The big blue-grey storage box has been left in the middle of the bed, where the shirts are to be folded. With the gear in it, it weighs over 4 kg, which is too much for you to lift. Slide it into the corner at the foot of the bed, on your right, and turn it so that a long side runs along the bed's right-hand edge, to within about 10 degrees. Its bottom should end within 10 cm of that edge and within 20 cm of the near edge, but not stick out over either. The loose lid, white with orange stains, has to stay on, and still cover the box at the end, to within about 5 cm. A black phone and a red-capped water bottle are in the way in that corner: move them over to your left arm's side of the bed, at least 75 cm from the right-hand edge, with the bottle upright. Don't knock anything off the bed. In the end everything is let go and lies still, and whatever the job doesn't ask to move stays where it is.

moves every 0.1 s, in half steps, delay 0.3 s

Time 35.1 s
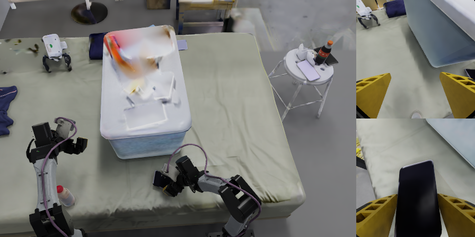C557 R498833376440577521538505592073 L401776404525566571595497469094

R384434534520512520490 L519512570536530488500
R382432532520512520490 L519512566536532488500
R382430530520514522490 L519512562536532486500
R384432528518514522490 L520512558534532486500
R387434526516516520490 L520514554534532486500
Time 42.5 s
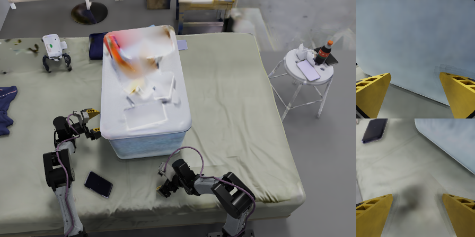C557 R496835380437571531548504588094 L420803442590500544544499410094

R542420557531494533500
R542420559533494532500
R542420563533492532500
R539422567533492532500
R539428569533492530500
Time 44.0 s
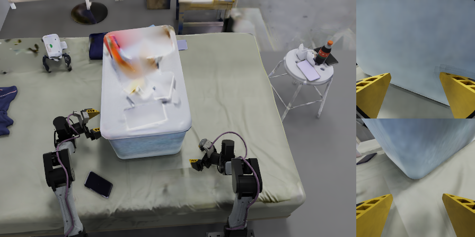C557 R532827415419538544550509586094 L420803442590500544544499410094

R496410592525480525500
R492412590523480525500
R485414585522478522500
R481414582520476522500
R477412580518476520500
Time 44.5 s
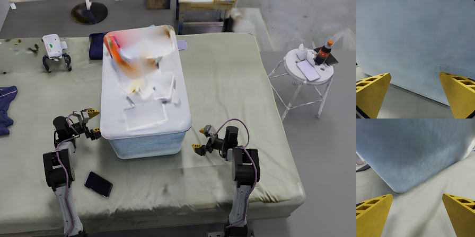C557 R533822431412525541544507590094 L420803442590500544544499410094

R472410575516476520500
R469414563514476518500
R466420551513478513500
R466424539513478511500
R471430525511482509500
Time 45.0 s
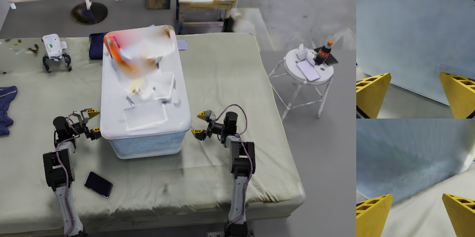C557 R532816449406512533534506594094 L420803442590500544544499410094

R476436520509486509500
R480442516509488507500
R480440516512488505500
R480438516513488505500
R480436514513490505500
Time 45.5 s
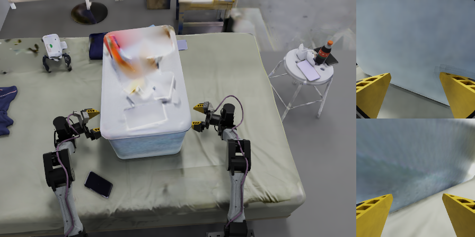C557 R527812458403505524525507597094 L420803442590500544544499410094

R481440512512490505500
R481442512512490503500
R483442508514492503500
R487444505514494503500
R490448499512496501500
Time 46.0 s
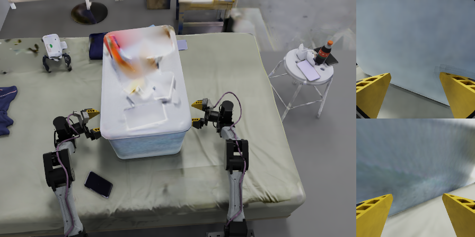C557 R526810462402503520521508598094 L420803442590500544544499410094

R490450499512496501500
R490448499514496502500
R492448499514496502500
R492452499514496502500
R494458499512498501500
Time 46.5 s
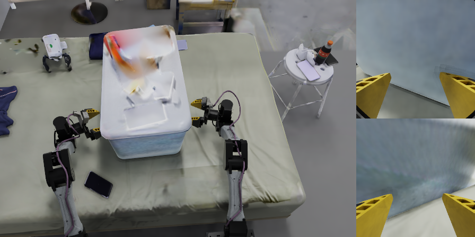C557 R525809463402502519519508598094 L420803442590500544544499410094

R498468500508498501500
R500476500
R502480500
R502484500
R502486500
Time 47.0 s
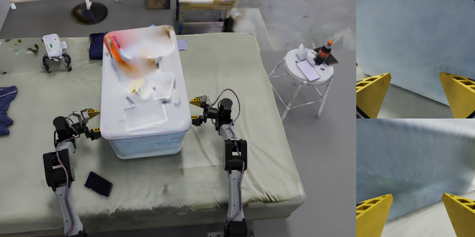C557 R523806463401500517517505598094 L420803442590500544544499410094

R502488500
R502488500
R502488500
R502492500
hold
hold
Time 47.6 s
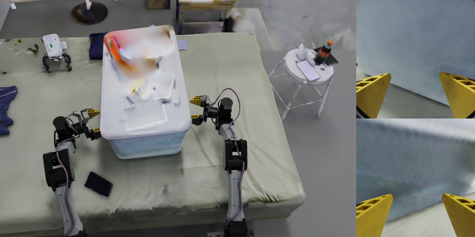C557 R523804463401500516516503599094 L420803442590500544544499410094

R500506500
R500506500
R500506500
R500506500
R500506500
R500506500
R500506500
R478510496498496500500 L522506502500506500500
R456516493498492500500 L544510503500510500500
R447514490498490500500 L562508503500514500500
R445512490498488500500 L573500498500516500500
R459516490496490500500 L569490491502518502500
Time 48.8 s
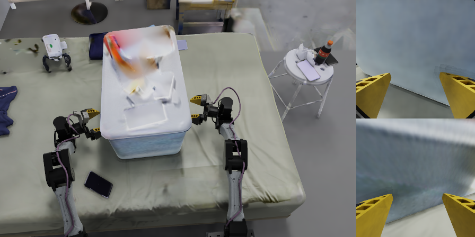C557 R523803463401500516516502599094 L421803442590500543543499410094

R473520491494492499500 L572484486502522502500
R473526489494492499500 L587484475502528500500
R469526487494490499500 L602484465504534500500
R472526483494490499500 L613484458504536500500
R474526479494490499500 L626484449504540500500
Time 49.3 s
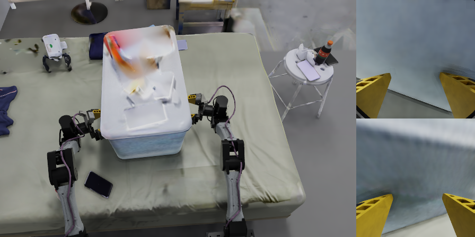C557 R517800461401499512512500599094 L426805442592500539539497408094

R480526476494490499500 L635484442504542500500
R480526476494490499500 L633484444504540500500
R483520474496490500500 L637482440504540500500
R478510476498490500500 L631478444506538501500
R479506474500490500500 L635474442506538501500
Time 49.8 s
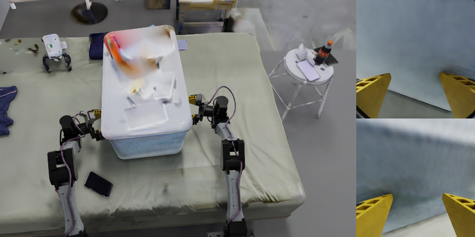C557 R517801461401500512512501599094 L427805442593500537537496407094

R479502470500490500500 L637472440508538501500
R473500469502490500500 L631470446508536501500
R473498467502488500500 L633468444510536503500
R472496465504488500500 L633468442510536503500
R472496461502486500500 L635466438510534501500
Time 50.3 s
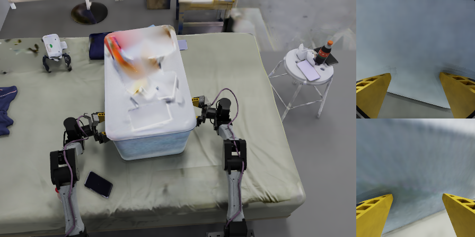C557 R521804460401500513513504599094 L432807439594500534534494406094

R466494464504486500500 L629466443508532501500
R466492462504484500500 L629466441510530501500
R464492458504482500500 L629464440510528501500
R465492454504482498500 L631462438510526501500
R459490455504480498500 L627460445512526501500
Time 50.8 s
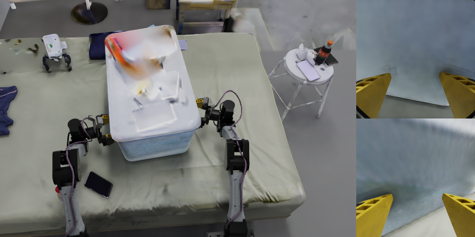C557 R526804459401500516516505599094 L438808435595500530530494405094

R459490455504480500500 L627458445514526502500
R457492451504478500500 L625458443514524502500
R455492447502478500500 L625458439514520502500
R458492443502478500500 L628456435514520502500
R451492446504476500500 L623456443516522502500
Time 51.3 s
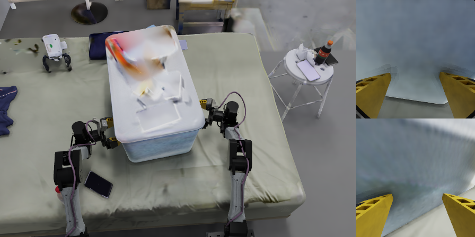C557 R530804458402500519519504598093 L443808431596501529529492405094

R449490446506476501500 L623456443516522502500
R448490442506474501500 L621456443516520502500
R448490438504476498500 L623456439516516502500
R449488436504474498500 L628454435516516500500
R442488439506472499500 L623454443516520500500
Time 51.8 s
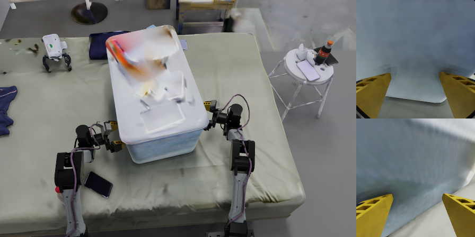C557 R534804457402500522522505597093 L447808427595502531531492405094

R440490437504470500500 L623454441516520500500
R439492433504470500500 L621454439516518500500
R443490430504470500500 L624454433516516500500
R437490433504468500500 L619454438516520500500
R439490433506466501500 L623454437516520500500
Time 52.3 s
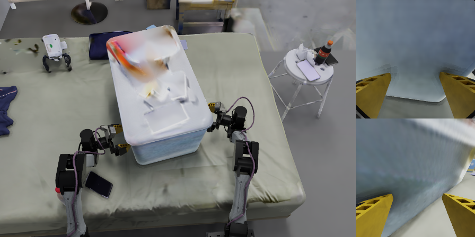C557 R540804455404501528528504596093 L452809423594503535535492407094

R441490431506466501500 L622452433516518500500
R445490428504466500500 L622452429516516500500
R437490429504464500500 L618452436518520500500
R500500500500500500500 L500500500500500500500
R500500500 L500500500500500500500
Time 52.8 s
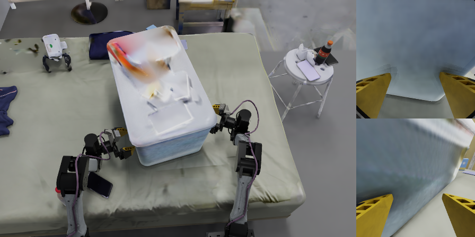C557 R545804453406501534534505594093 L457809419592504540540492409094

R494500497 L504498498
R492500497 L504498498
R492500497 L504496498
R492500497 L504496498
R492500497 L504494498
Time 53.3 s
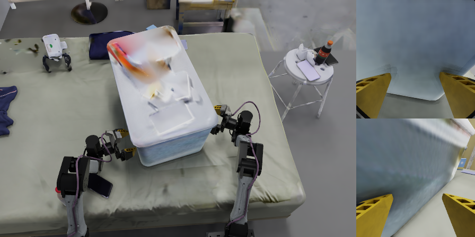C557 R547804453407501536536505593093 L458810418591504541541491409094

R492500497 L506494499
R489508523502494500500 L488494517510502501500
R489516547504492500500 L472492537520500504500
R474524556504490500500 L456490556520498502500
R465554546492492501500 L447490563516494500500
R452562513482488502500 L445492562508494499500
R439550489480482502500 L451494561504496498500
R427532470484476500500 L457494562
R410524456486468500500 L459498562498496498500
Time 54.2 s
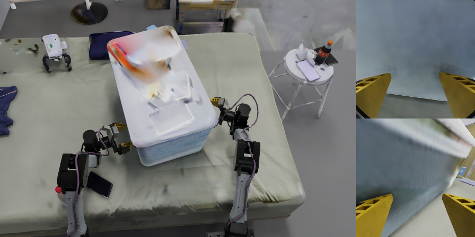C557 R543800460405499531531495595094 L453809427591502541541499409094

R400520443488462501500 L457502564494496497500
R389514430490456501500 L457506564492496499500
R384512419492456501500 L455504566492496499500
R385512411492458499500 L455506566490494499500
R393508410496460500500 L464508558490496499500
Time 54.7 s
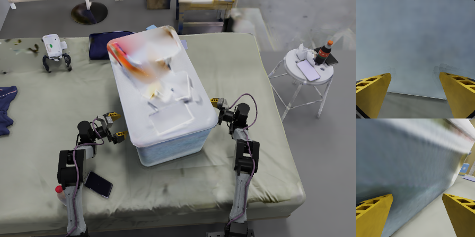C557 R543801460405499530530499595094 L446807440590499543543503410094

R403504413498464500500 L472510553490496499500
R412504416500466500500 L498502534492500499500
R418502419502470500500 L522490518492502499500
R416500417502468500500 L538482502494506499500
R411500412502466500500 L549474495498510500500
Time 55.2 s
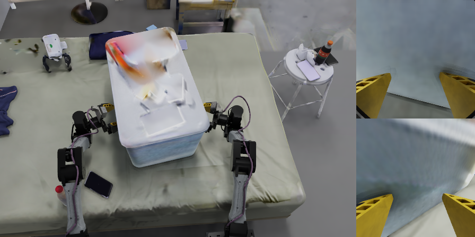C557 R534803452402500521521504598093 L437806454589499545545502411094

R403498407502462500500 L547474489500512500500
R398500401502458500500 L548472483502514500500
R390498398502456500500 L549472479504516500500
R387498395504454500500 L551472473504520500500
R390498404504454500500 L553472476504520500500
